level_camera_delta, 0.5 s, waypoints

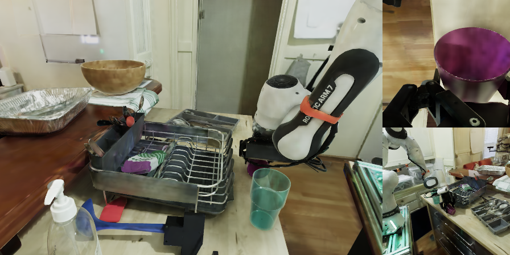R 245 435 623, 7 94 34, -98 0 19, 66. Camera 465, 1 44 90, 100 -3 0

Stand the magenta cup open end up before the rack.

R498468502421502516460
